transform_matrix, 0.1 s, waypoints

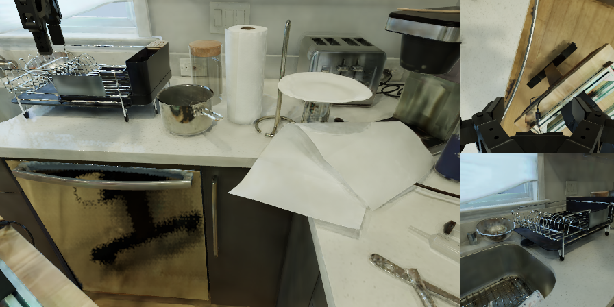R 329 -5 297, -4 0 -100, -66 -75 2, 77. Camera 69 -602 423, 68 47 -57, 57 -82 0
matrix: 0.747 -0.664 -0.037 0.329 -0.664 -0.748 0.003 -0.005 -0.030 0.022 -0.999 0.297; gripper: 0.077

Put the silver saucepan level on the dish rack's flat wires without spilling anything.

matrix: 0.678 -0.735 -0.025 0.402 -0.735 -0.678 0.004 -0.031 -0.020 0.015 -1.000 0.279; gripper: 0.043
